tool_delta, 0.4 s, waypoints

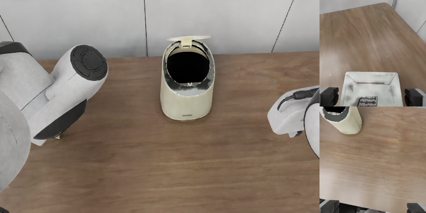R 262 530 267, 0 100 1, 98 0 20, 78. L -253 741 413, -48 86 16, 33 1 94, 77. Camera 838, 0 87 49, 100 0 0

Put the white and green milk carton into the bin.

L501501510498499500501
